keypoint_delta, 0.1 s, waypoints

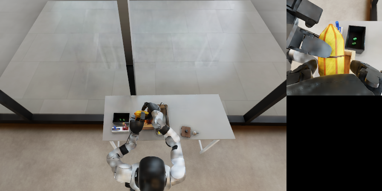R -7 995 478, -68 70 -22, -20 12 97, 62, tips -25 62 126, -24 133 118, -53 60 56. L -28 975 462, 13 28 95, 43 -88 20, 45, tips 4 55 129, 4 109 133, 42 40 59. Camera 1204, -1 85 53, 100 1 0

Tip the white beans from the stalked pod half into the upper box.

R499500500492505537507496461t502510499i502491499 L500500500480540491519460509t500500500i500500500m500500500
